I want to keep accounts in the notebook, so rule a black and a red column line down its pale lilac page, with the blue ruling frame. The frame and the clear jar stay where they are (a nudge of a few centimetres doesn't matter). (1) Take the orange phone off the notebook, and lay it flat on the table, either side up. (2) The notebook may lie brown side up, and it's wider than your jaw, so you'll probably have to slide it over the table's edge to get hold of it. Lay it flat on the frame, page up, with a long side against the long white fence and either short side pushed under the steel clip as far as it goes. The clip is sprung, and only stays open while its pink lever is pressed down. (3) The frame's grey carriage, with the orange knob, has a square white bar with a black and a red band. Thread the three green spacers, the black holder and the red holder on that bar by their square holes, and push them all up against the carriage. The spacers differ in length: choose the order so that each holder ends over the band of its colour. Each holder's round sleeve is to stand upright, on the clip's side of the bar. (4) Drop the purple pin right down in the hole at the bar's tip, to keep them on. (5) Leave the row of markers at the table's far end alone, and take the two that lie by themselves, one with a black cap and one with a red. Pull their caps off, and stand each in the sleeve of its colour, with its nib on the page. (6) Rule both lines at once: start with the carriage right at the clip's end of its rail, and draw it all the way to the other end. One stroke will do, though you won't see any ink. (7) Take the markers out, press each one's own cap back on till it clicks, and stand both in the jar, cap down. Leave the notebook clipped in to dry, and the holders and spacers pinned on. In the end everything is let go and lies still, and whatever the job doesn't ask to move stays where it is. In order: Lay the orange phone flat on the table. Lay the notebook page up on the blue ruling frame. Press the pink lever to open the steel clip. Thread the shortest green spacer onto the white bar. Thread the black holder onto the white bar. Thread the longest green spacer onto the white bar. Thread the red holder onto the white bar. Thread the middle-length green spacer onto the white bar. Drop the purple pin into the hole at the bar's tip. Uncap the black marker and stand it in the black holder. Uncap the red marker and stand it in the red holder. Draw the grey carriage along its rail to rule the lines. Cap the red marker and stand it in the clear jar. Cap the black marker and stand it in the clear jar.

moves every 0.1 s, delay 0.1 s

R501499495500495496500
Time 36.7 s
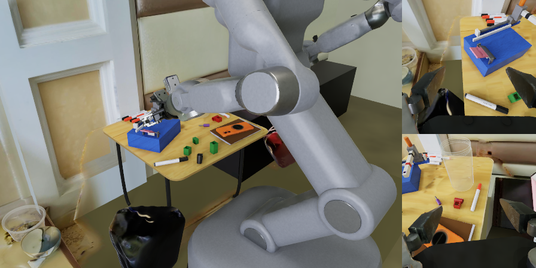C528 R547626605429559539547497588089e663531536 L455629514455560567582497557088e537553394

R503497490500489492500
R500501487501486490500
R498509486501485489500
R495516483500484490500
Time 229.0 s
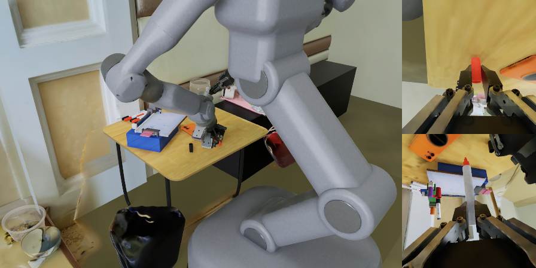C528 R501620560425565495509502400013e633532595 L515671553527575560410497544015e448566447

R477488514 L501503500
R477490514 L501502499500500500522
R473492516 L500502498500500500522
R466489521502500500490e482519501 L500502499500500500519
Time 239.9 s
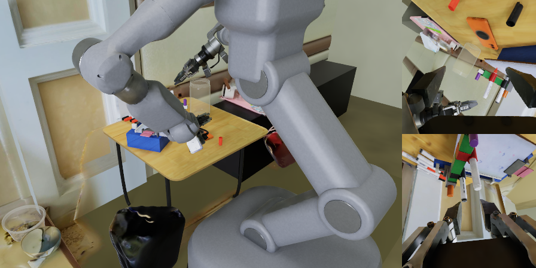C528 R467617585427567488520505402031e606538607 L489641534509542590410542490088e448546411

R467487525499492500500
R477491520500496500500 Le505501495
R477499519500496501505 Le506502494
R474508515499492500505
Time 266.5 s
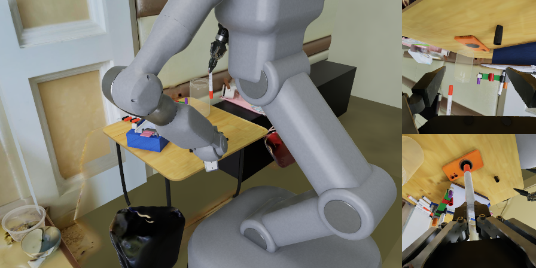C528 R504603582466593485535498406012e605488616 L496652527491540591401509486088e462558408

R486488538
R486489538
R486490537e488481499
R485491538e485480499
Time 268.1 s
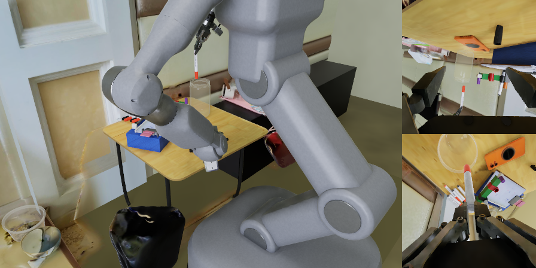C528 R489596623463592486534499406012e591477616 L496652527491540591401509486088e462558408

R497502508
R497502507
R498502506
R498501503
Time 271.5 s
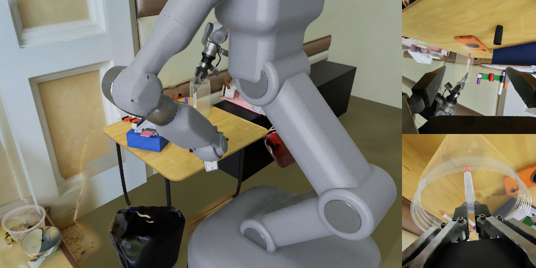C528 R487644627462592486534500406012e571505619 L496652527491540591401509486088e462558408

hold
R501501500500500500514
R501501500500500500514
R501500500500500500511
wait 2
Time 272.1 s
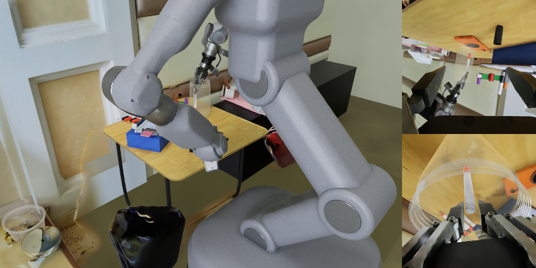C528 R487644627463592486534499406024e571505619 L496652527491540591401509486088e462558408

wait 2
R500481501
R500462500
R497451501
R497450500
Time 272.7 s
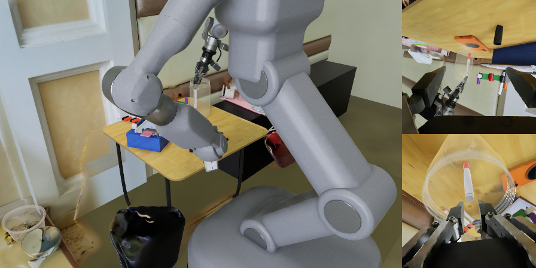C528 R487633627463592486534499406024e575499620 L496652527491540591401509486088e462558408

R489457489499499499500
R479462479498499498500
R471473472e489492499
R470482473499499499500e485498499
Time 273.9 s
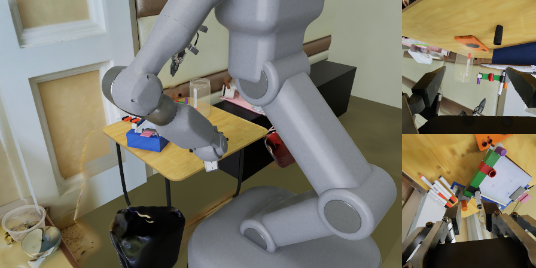C528 R461614602469593481534492406033e559491616 L496652527491540591401509486088e462558408

R489502492501499498500
R490504493
R489505491499500499500
R492505492
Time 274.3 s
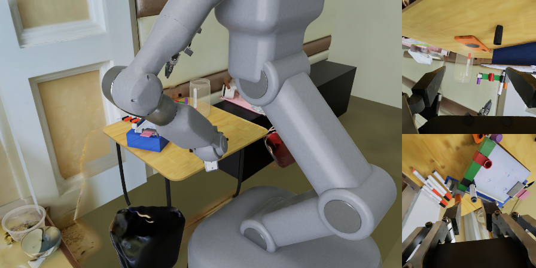C528 R457615599470594481534492406034e551489614 L496652527491540591401509486088e462558408

R493504495499500498500e482495492
R494503495e481492491
R494502498
R495503498
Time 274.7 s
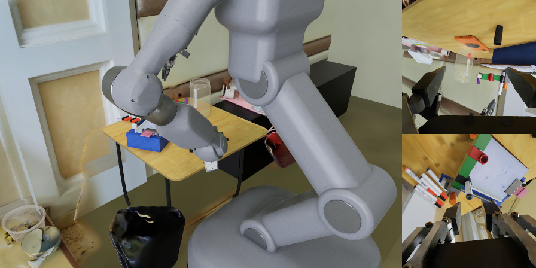C528 R454617597472594480534491407034e546489612 L496652527491540591401509486088e462558408

R494503496
R496503496e488496494
R498501497e491495495
hold
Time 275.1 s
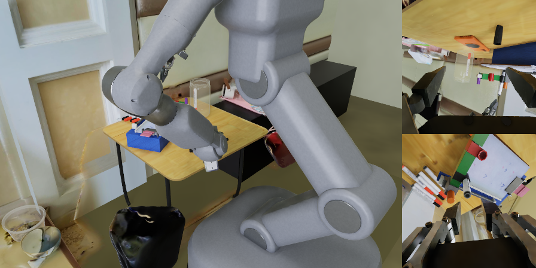C528 R453618595472594480534490407034e543488610 L496652527491540591401509486088e462558408

hold
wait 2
R498510500501500498500
R496518499502500496500
R496520497502500496500
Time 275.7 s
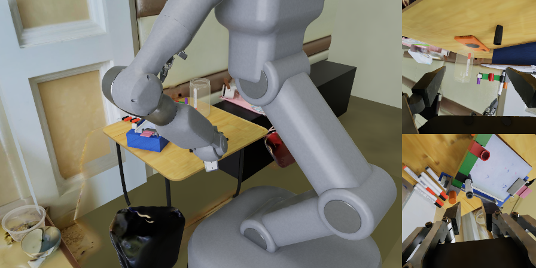C528 R452620595474595482534491406034e541489609 L496652527491540591401509486088e462558408

R497515497
R498512499
R499511499
R500510498
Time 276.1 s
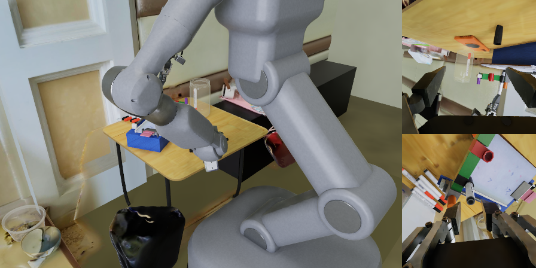C528 R451625595476596483534492406034e537492607 L496652527491540591401509486088e462558408

R500509498
R499509499
R499509499
R499509498
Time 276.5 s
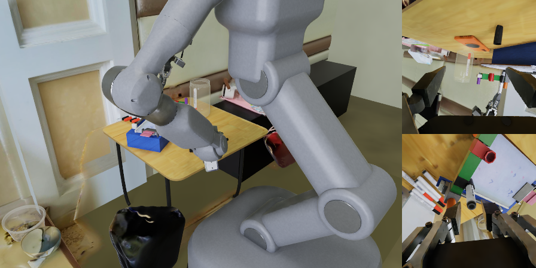C528 R451628595476596483534492406034e536495607 L496652527491540591401509486088e462558408

R500506498500500500466
R500503499500500500466
R500501499500500500477
R500501499500500500488
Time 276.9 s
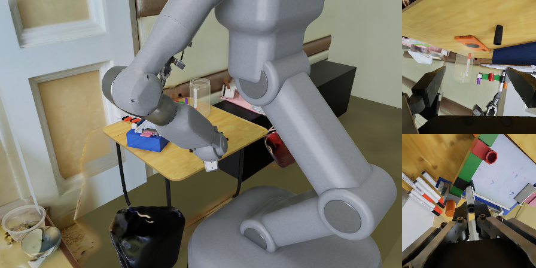C528 R451629594476596483534492406012e535495607 L496652527491540591401509486088e462558408

R500501499500500500488
R500501499500500500488
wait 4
R500489500
R500477501
R499468503
R498467503
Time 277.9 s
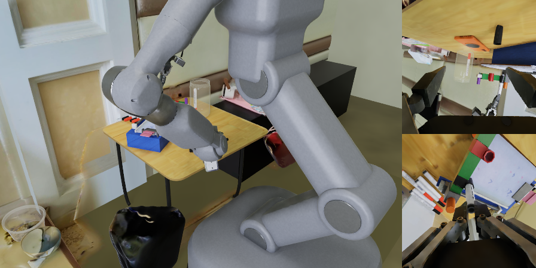C528 R451623595476596483534492406012e537491607 L496652527491540591401509486088e462558408

R499468502
R499467502
R507476488500502500490e506475498
R514485475501504500490e507477498
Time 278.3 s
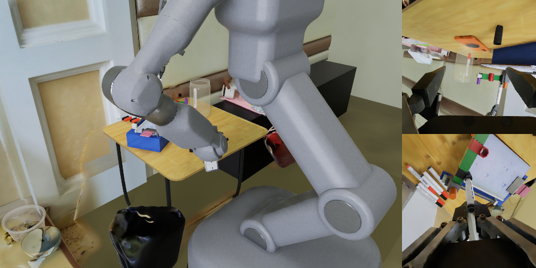C528 R451612595475596484531493405012e540484608 L496652527491540591401509486088e462558408

R519493471501502499490
R520498471501502499490
R519502471501503499490
R520505466500502499490e498493497
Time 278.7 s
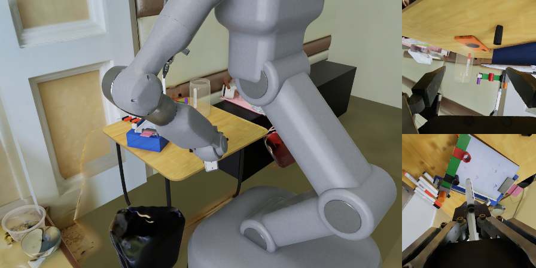C528 R458612584476596488527495404012e541479607 L496652527491540591401509486088e462558408

R519507467500502500490e496494496
R520509469500501499490
R520510469500501499490
R519511468500502500490
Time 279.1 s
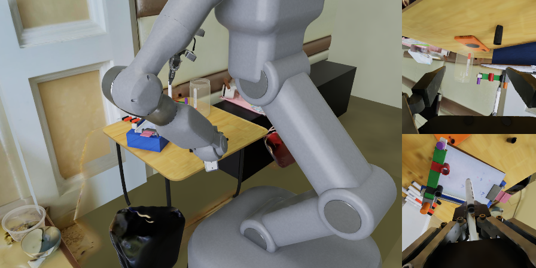C528 R464615574475596490523496403012e541478607 L496652527491540591401509486088e462558408

R520512465500502499490
R520513466
R519513467499501500490e498520504
R519514468500502500490e500525505
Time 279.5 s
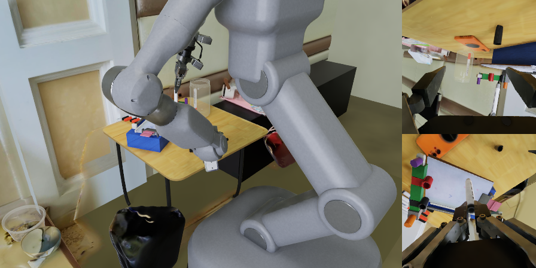C528 R471619562475597492520497402012e538482606 L496652527491540591401509486088e462558408

R520514466499503499490
R518515466
R518516468499502500490
R518516471500502499490e497532501
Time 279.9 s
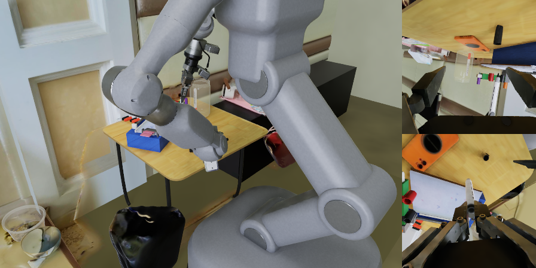C528 R478625551474597494516498401012e536491607 L496652527491540591401509486088e462558408

R513510479e503528503
R508510483499502500490
R506511488500503501490
R508512486499502499490
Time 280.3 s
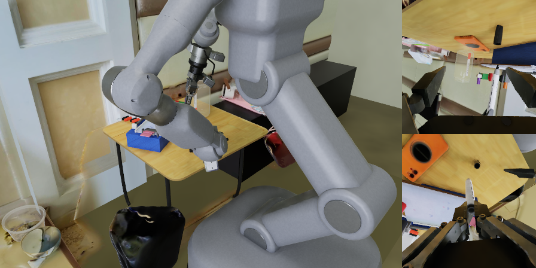C528 R482631544474597496512499401012e536502607 L496652527491540591401509486088e462558408

R507509489e503521501
R503507493500502500490e507521503
R503506494
R502506494
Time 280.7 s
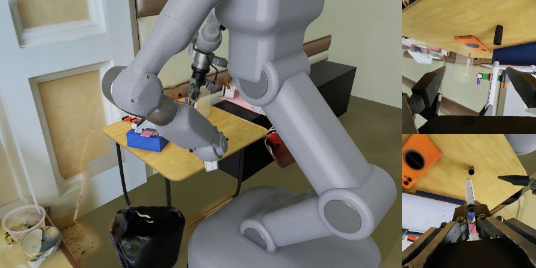C528 R485634541475597497511499401012e536508607 L496652527491540591401509486088e462558408

R502505496500501500490
R502505496e505516500
R502505496500501500490e507517502
R501503497
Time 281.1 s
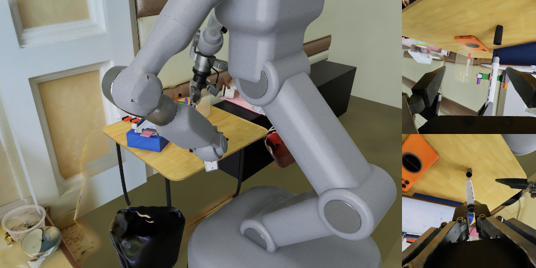C528 R486636539475597497510500400012e536512607 L496652527491540591401509486088e462558408

hold
R498499501
R498500501
hold
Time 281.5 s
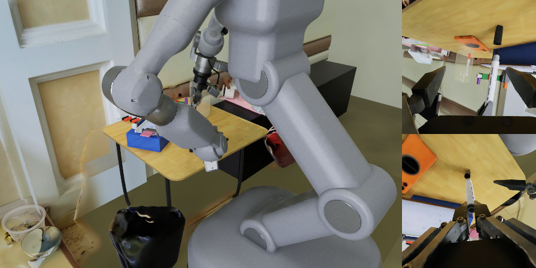C528 R486636538475597497509499400012e537514607 L496652527491540591401509486088e462558408

hold
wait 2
R500502500
R500504500500500499490
R501505500
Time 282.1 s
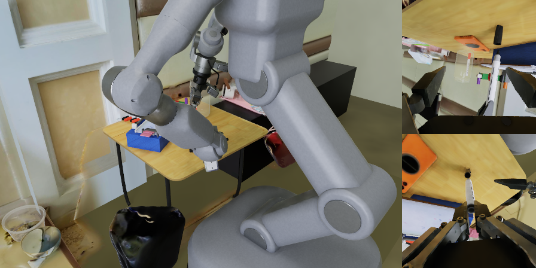C528 R485637539475597497509499400012e537514607 L496652527491540591401509486088e462558408

R502505499501500498490e503511499
R502504499e504510500
R500502498
hold
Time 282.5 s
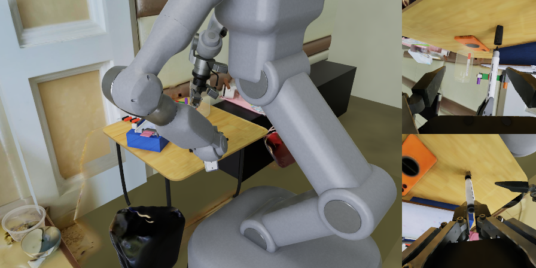C528 R486638538477597498508500400012e538517606 L496652527491540591401509486088e462558408

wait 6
R500501500
R500504500
R500506500
R501508500e507513501
R501508499e508515501
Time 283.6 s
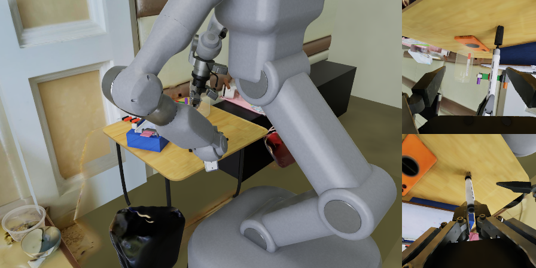C528 R485640539477597498509500400012e538519606 L496652527491540591401509486088e462558408

R501508499
R500507499
R500506500
R501506499
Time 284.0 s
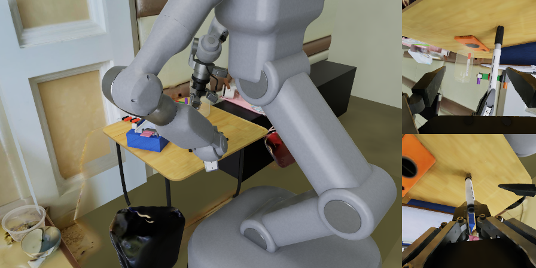C528 R485642539477597498508500400012e540523606 L496652527491540591401509486088e462558408

R501506499e506510500
R501506499e507511500
R501505499
R500505500
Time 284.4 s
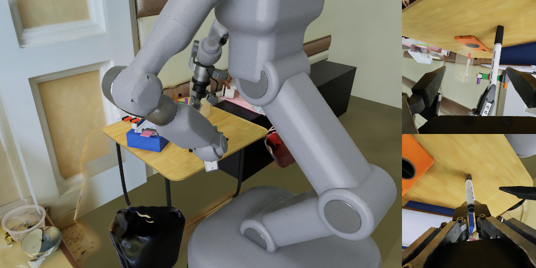C528 R485644538477597498509500400012e541525606 L496652527491540591401509486088e462558408

R501506500
R501506500
R502505500e505508500
R503505500e505507500
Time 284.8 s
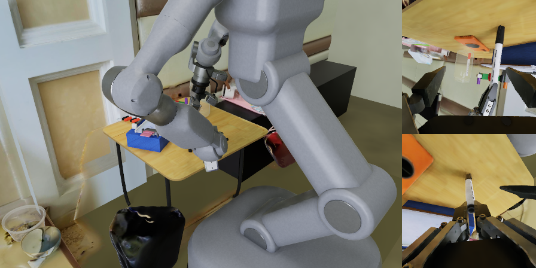C528 R484645538476597498509500400012e541527606 L496652527491540591401509486088e462558408

R505505500
R505505500
R505495500
R505485500
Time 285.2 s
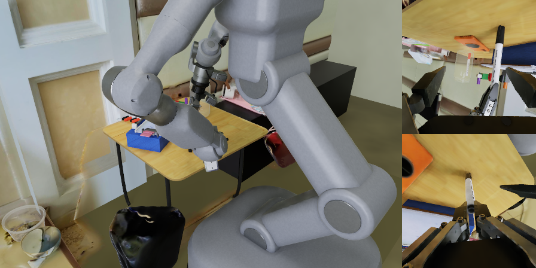C528 R485645538477597498508500400012e542527606 L496652527491540591401509486088e462558408

R502477500
R497473499
R498483500e506496504
R499493499e506501502
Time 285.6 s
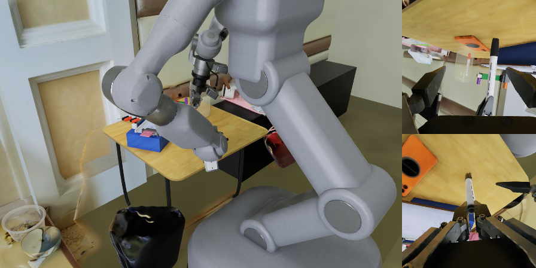C528 R485637539477597498509500400012e543524608 L496652527491540591401509486088e462558408

R501499498
R502499498
R501499498
R501499498
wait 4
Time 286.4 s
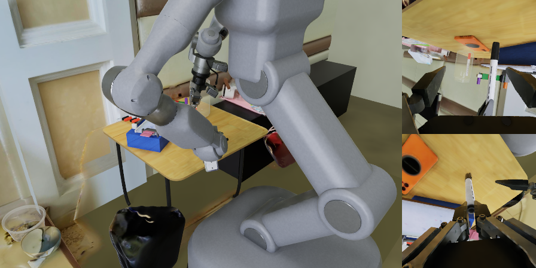C528 R485637539477597498508500400012e544524608 L496652527491540591401509486088e462558408

hold
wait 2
R500479505
R501458511500499500490
R498449524500497501490
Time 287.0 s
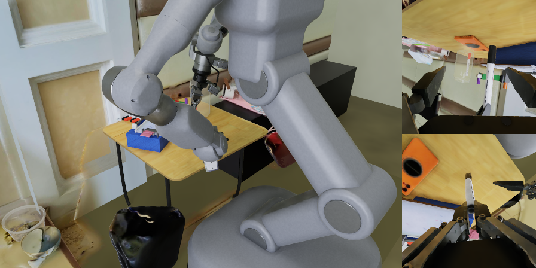C528 R487632539478598497509499400012e546521610 L496652527491540591401509486088e462558408

R499453532500496501490
R500459541500497502490
R501463545500497502490
R502472544e530456509
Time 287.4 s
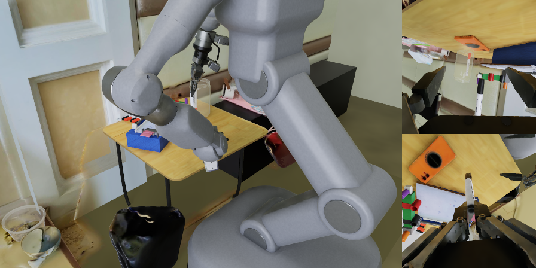C528 R488613553478597495516498401012e558504616 L496652527491540591401509486088e462558408

R500478539501499501490e522458504
R502481538
R503484538502499500490
R502486539e524475500
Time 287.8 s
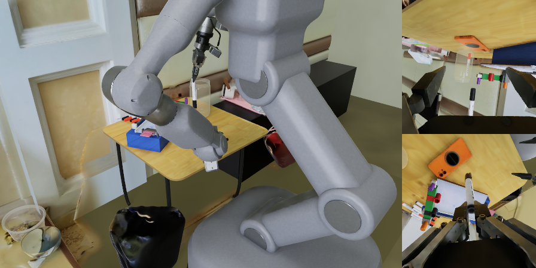C528 R489606565477597494518499402012e568492618 L496652527491540591401509486088e462558408

R502487539500500501490e521472499
R502487542501499501490
R504489543
R503490540501500500490
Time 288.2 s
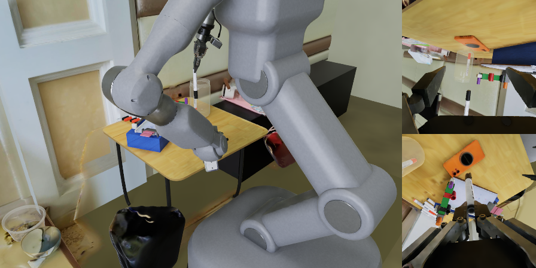C528 R490600580477597494521499402012e578483618 L496652527491540591401509486088e462558408

R503490540501499500490e513478495
R503491541e511476494
R503491543501500500490
R503493542501499500490
